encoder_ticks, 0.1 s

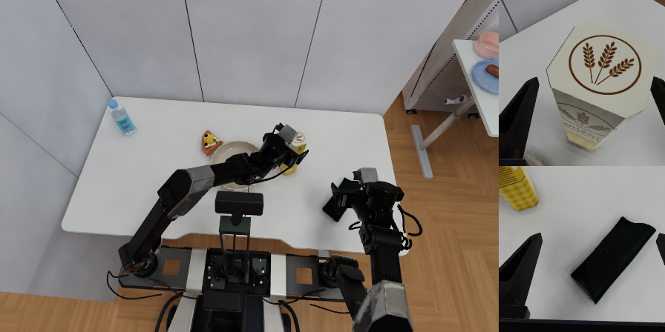R joints -8 54 -46 27 11 -7, 215 -326 187, 81 6 -58, 8 -100 0, 96. L joints -58 128 -107 -2 17 -5, 360 -163 178, 70 -61 -37, -66 -75 1, 96. Camera -147 -25 952, 47 1 -88, 5 -100 2
1957,2663,1521,2354,2176,1965,96,1384,3508,832,2028,2240,1988,96

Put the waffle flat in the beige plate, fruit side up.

1957,2663,1521,2354,2176,1965,97,1383,3507,823,2045,2240,1986,97
